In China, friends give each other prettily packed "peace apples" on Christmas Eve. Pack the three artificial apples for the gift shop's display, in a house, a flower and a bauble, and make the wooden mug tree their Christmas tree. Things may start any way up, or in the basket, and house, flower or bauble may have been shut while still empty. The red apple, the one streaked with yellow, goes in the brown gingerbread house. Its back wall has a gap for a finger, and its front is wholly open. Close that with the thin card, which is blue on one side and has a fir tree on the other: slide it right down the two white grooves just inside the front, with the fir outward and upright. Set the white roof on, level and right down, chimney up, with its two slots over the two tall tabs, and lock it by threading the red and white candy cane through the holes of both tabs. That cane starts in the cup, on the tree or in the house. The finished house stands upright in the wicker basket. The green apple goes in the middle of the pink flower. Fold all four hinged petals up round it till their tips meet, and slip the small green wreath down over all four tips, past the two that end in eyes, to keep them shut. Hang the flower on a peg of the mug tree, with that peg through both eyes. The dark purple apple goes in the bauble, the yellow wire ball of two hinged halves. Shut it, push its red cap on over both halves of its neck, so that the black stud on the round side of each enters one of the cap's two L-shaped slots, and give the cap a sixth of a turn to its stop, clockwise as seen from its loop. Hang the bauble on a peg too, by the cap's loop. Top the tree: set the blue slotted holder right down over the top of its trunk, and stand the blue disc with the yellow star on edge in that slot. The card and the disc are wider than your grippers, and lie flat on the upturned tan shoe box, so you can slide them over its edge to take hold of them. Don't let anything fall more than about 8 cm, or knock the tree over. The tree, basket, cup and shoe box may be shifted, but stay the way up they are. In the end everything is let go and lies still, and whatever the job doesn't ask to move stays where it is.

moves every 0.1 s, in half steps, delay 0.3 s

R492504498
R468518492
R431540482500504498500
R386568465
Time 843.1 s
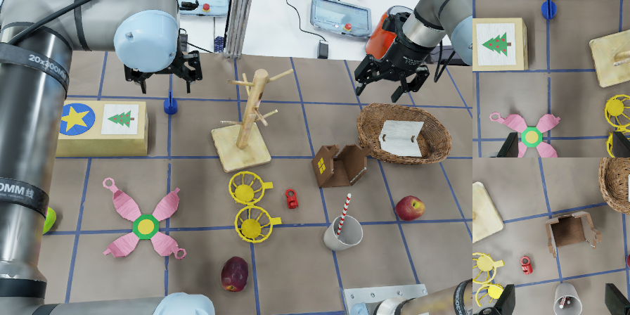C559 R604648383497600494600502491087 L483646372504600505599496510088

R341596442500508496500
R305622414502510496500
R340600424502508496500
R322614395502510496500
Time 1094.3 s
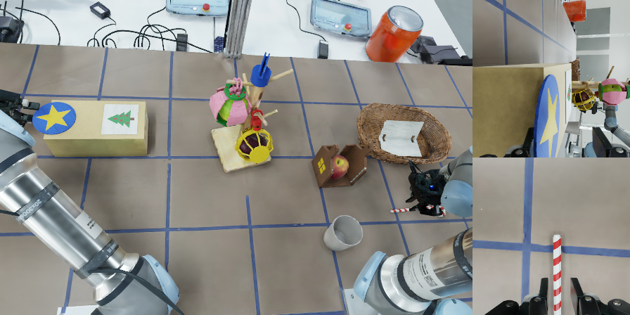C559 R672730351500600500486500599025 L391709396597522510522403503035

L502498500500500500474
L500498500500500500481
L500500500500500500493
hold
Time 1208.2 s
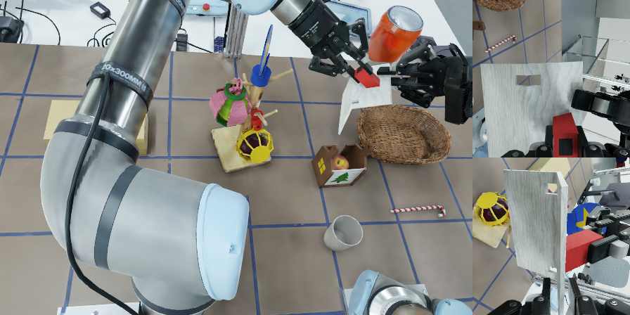C559 R593619374433558547453418533021 L582617370582543463547412503023

R529474478
R521480485
R513486491
R506492494
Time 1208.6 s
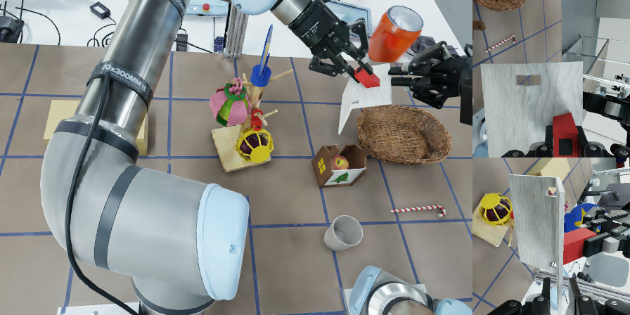C559 R597616371433558547453418533021 L582617370582543463547412503023

R502496496
hold
hold
hold
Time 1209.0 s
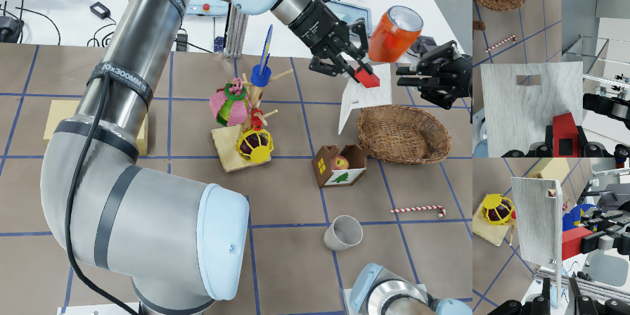C559 R598614370433558547453418533021 L582617370582543463547412503023

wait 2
R512514509498502498500
R544550527490508493500
R593604550481518487500
R654672571467528480500
R639652560471526482500
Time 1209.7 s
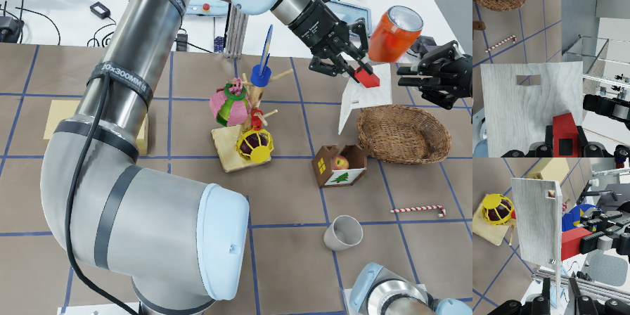C559 R600616371434559547452419534021 L582617370582543463547412503023

R683702563461534476500
R642656542469526480500
R690708539459536476500
R649662525467528480500
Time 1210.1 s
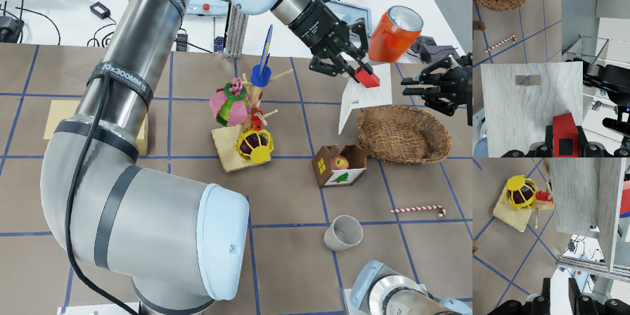C559 R617635379445569546451428549021 L582617370582543463547412503023

R700718514458538473500
R656670505467530480500
R703722484456540473500
R655672481465530480500
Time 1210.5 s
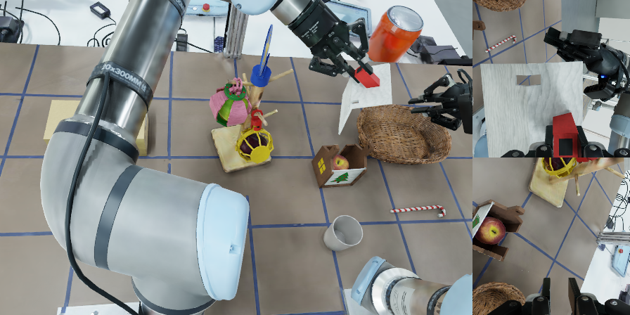C559 R638657383458581541452442566021 L582617370582543463547412503023

R695716455456540473500
R649666459465530480500
R678702430456540473500
R634652440467530480500
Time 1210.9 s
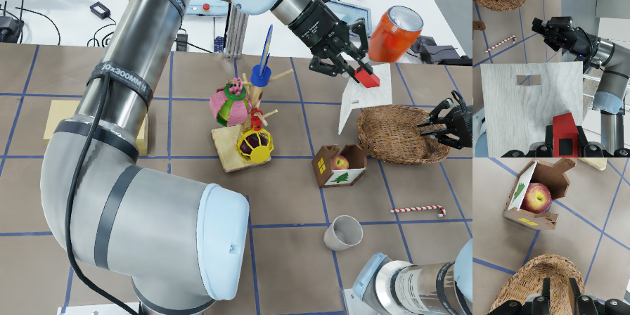C559 R657677382470589534457456579021 L582617370582543463547412503023

R655680413459538476500
R661688389456540473500
R628650405463532480500
R622646395463532478500
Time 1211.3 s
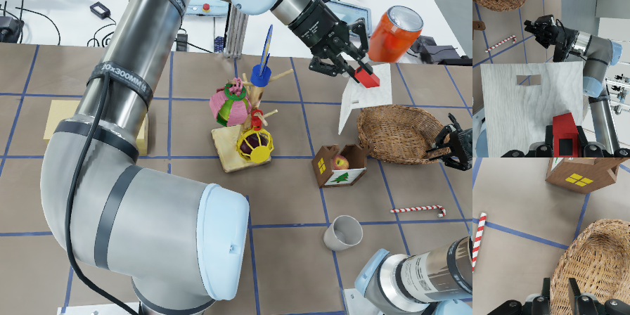C559 R678701373485597521467475591021 L582617370582543463547412503023

R602624400467530480500
R581600415473524484500
R556570437481518489500
R532544460488510493500
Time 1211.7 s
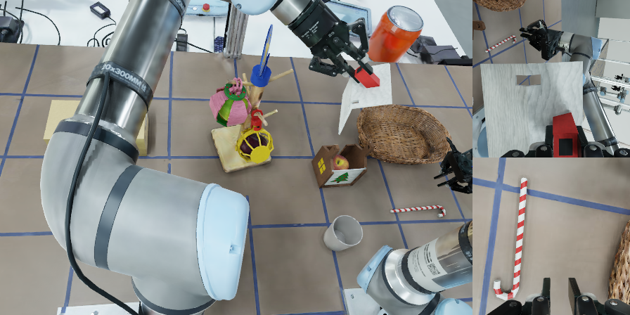C559 R694719361496600507479493598021 L582617370582543463547412503023

R515524477494506498500
R507514488
R502508494
R500504496
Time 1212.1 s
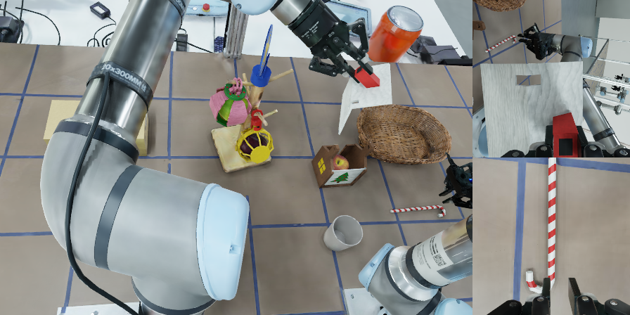C559 R699725356500600501484499599021 L582617370582543463547412503023

hold
hold
hold
hold
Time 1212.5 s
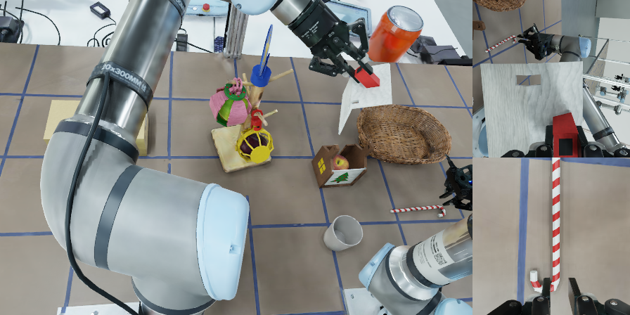C559 R699726355500600500485500599021 L582617370582543463547412503023

hold
L504508498502502502490
L512532493510510509490
L525566485521522515490
L541608478535538524490
L554650473548554533490
L564684476560568540490
L571710482571580546490
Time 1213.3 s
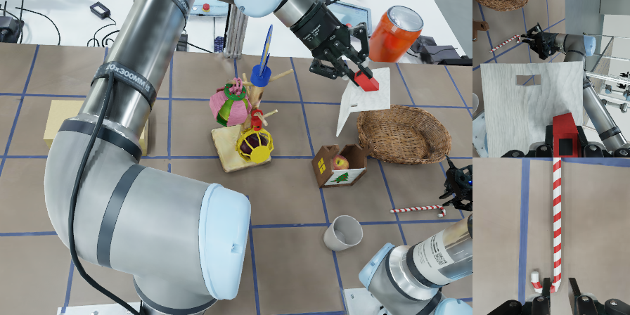C559 R699727355500600500485500599021 L584622369578548461551414496023

L579726493579588549490
L584730505585594551490
L589722515587596551490
L595706526585596549490
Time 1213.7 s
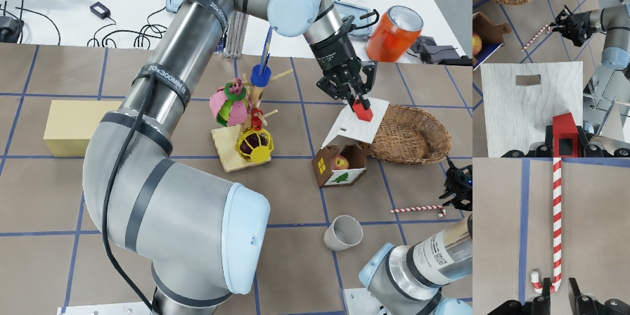C559 R699726355500600500485500599021 L593648366552574457558433453023

L598682532581590547490
L598654534576582543490
L592624532566572538490
L581594525554558531490
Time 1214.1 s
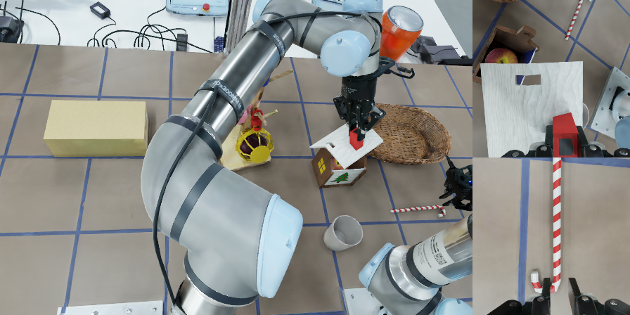C559 R699726355500600500485500599021 L602671368523593471544463418023

L561566518541542522490
L541540512527528516490
L524522507515516509490
L514510503508508504490
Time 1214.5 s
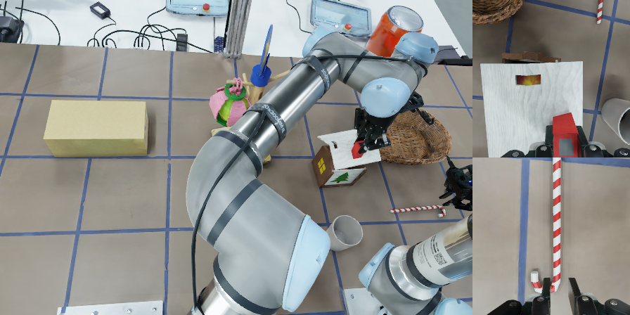C559 R699726355500600500485500599021 L613687371502600494520494402023

L508504502504504502490
L504502500
hold
hold
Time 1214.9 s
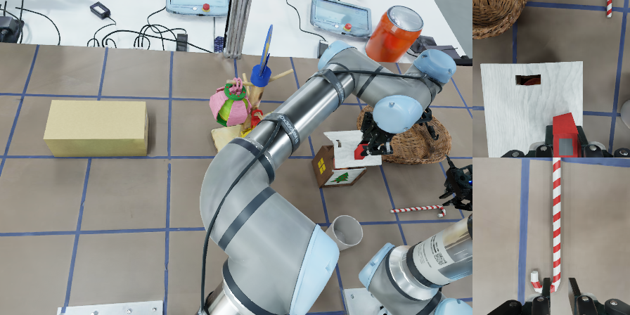C559 R699726355500600500485500599021 L615689372499600499515499401023

hold
hold
hold
hold
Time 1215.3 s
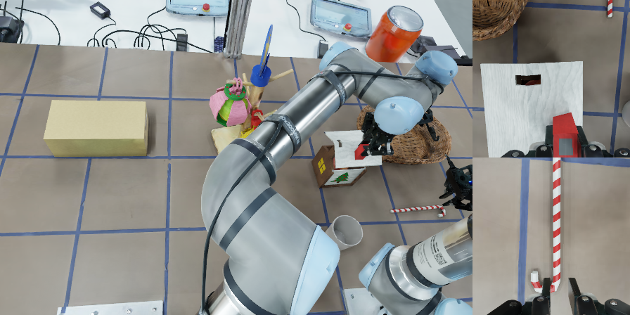C559 R699726355500600500485500599021 L616689372499600500515500401023

L500506500
L502510500
L500510500
L500510500
L500512500
L500516500
L500518500
L500522500
L500530500
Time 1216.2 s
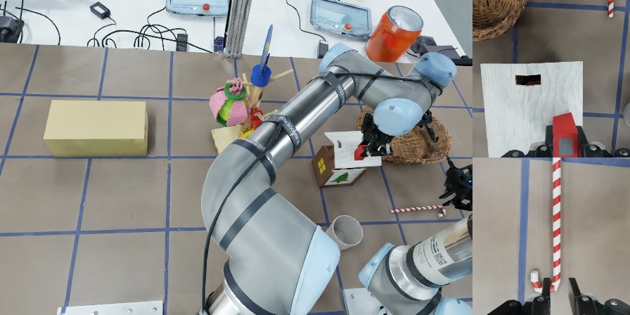C559 R699726355500600500485500599021 L616690372499600500515500401023

L500536500
L500542500
L500546500
L500548500
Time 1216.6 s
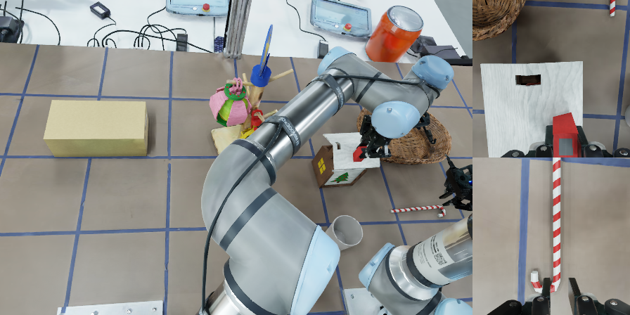C559 R699726355500600500485500599021 L616693372499600500515500401023

L500548500
L500546500
L500538500
L500532500
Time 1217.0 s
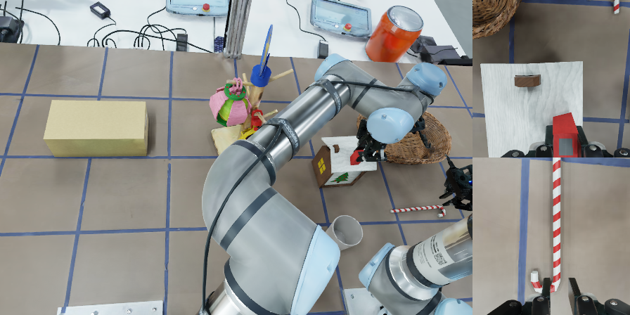C559 R699726355500600500485500599021 L616699372499600500515500401023

L500528500
L500520500500500500517
L500514500500500500517
L500508500500500500517
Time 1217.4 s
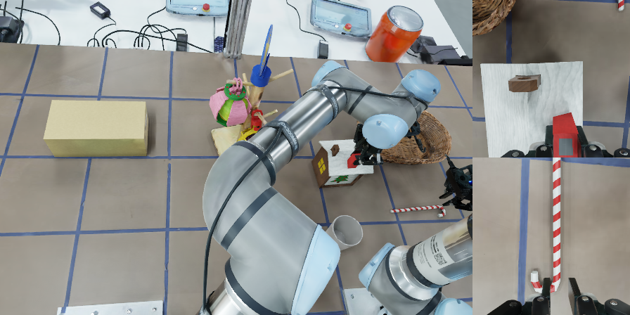C559 R699726355500600500485500599021 L616703372499600500515500401023

L500504500500500500517
L500502500500500500516
L498502498
hold
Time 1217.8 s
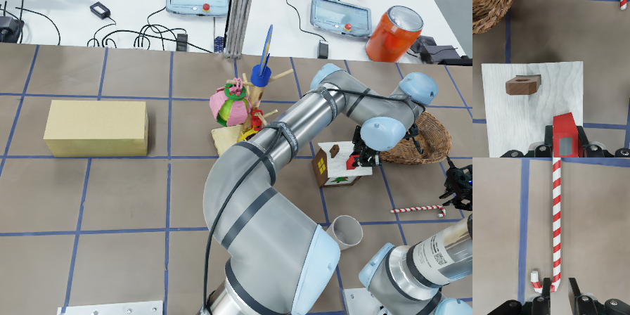C559 R699726355500600500485500599021 L616704372499600500515500401040

hold
hold
L500496500
L500494502
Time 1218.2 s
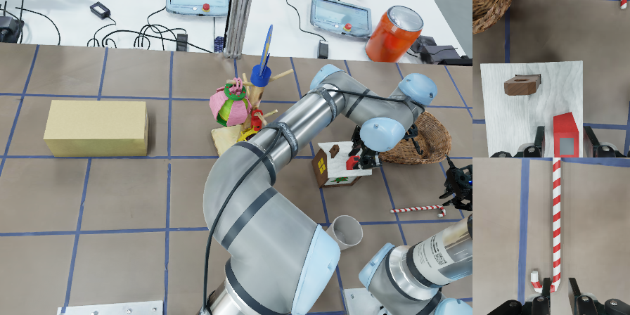C559 R699726355500600500485500599021 L616705372498600499515500401040

L502494502
L502484502
L502472502
L500462500
L500456500
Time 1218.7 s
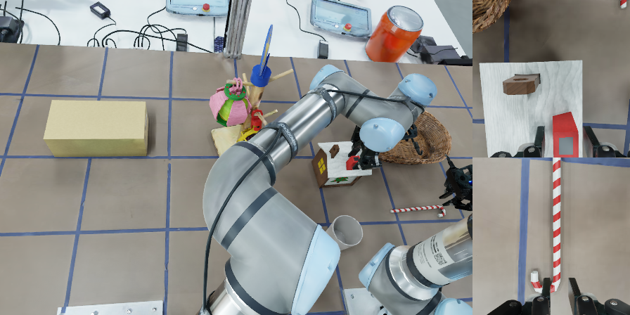C559 R699726355500600500485500599021 L616704372499600500515500401040

L500454500
L500454500
L500466500
L500476500
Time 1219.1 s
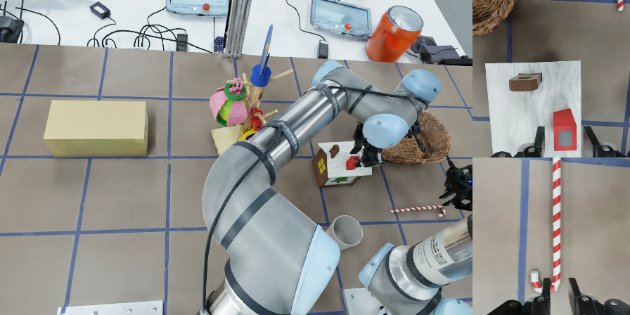C559 R699726355500600500485500599021 L616700372499600500515500401040

L500488500
L500494500
hold
hold
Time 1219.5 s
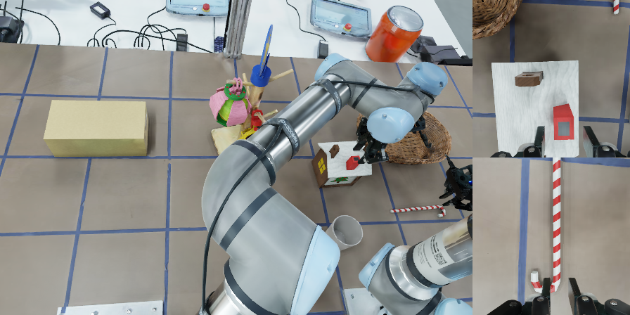C559 R699726355500600500485500599021 L616696372499600500515500401040

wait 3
L490490501
L464462504
L422420505
L370374504
L316332495
